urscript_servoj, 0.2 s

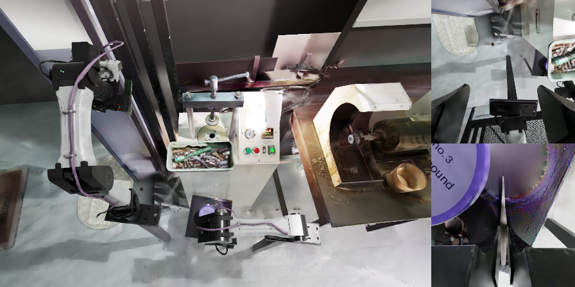R joints 96 183 66 35 36 74, 39 -47 -374, 56 19 -81, 33 -94 1, 8. L joints 12 86 109 -87 5 10, 276 359 298, 46 1 -89, 2 -100 0, 87. Camera -165 -10 936, 48 3 -88, 11 -99 2
servoj([1.6836, 3.1892, 1.1602, 0.6070, 0.6199, 1.2955]) # right
rq_move(231) # right
servoj([0.2104, 1.4982, 1.9095, -1.5145, 0.0864, 0.1659]) # left
rq_move(0) # left

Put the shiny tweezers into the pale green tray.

servoj([1.6813, 3.1749, 1.1435, 0.6124, 0.6196, 1.2926]) # right
rq_move(255) # right
